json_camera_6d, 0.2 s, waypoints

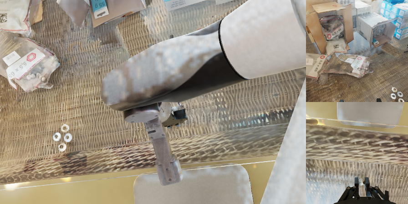R 48 51 727, 28 26 92, -94 25 21, 12. L -496 81 657, 42 -61 67, 91 24 -34, 69. Camera 711, -28 -26 -92
{"right": {"position": [0.048, 0.051, 0.727], "rotation": [0.172, 0.933, -0.317, -0.945, 0.247, 0.214], "gripper": 0.012}, "left": {"position": [-0.496, 0.081, 0.657], "rotation": [-0.048, -0.754, -0.655, 0.908, 0.241, -0.344], "gripper": 0.069}}

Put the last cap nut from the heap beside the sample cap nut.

{"right": {"position": [0.039, 0.044, 0.700], "rotation": [0.173, 0.933, -0.317, -0.945, 0.248, 0.214], "gripper": 0.000}, "left": {"position": [-0.496, 0.081, 0.657], "rotation": [-0.048, -0.754, -0.655, 0.908, 0.241, -0.344], "gripper": 0.069}}
